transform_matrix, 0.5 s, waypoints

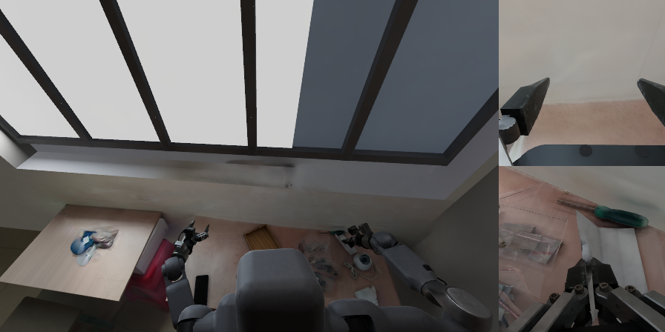R 453 -490 107, 43 21 -88, 41 -91 -2, 8. L 541 336 224, 93 -26 -27, -27 -96 0, 88. Camera -78 39 1299, 71 1 -71, -3 -100 -3
right matrix: 0.803 0.413 0.430 0.453 0.356 -0.911 0.210 -0.490 0.479 -0.015 -0.878 0.107; gripper: 0.008
left matrix: 0.260 -0.269 0.928 0.541 -0.076 -0.963 -0.258 0.336 0.963 -0.003 -0.270 0.224; gripper: 0.088

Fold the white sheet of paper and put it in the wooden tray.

right matrix: 0.797 0.422 0.432 0.453 0.367 -0.907 0.208 -0.430 0.480 -0.007 -0.877 0.202; gripper: 0.000
